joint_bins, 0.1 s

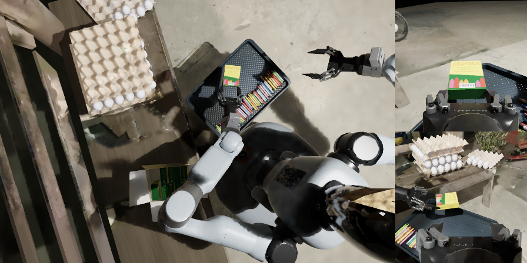R joints -157 55 128 131 72 -31 -45, 279 -391 245, 74 35 -57, 41 -91 -2, 85. L joints 146 71 -83 -113 -96 -10 -32, 461 -187 79, 51 -73 -46, -84 -54 -7, 66. Camera 404 111 1242, 3 -4 -100, -78 -63 0

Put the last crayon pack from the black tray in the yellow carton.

128 128 128 128 128 128 128 214 116 118 131 119 128 135 130 126
